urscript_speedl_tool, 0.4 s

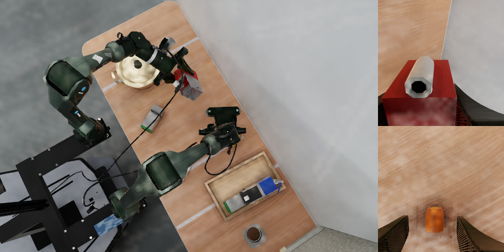R 117 1081 208, -3 97 26, 100 2 4, 51. L -11 960 374, 75 61 -26, 65 -59 48, 48. Camera 1102, 0 98 20, 100 0 0

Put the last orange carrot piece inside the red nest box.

speedl(in_tool([0.001, 0.001, 0.001, 0.00, -0.01, 0.00]), a=5) # right
rq_move(124) # right
speedl(in_tool([0.000, 0.000, 0.000, 0.00, 0.00, 0.00]), a=5) # left
rq_move(247) # left
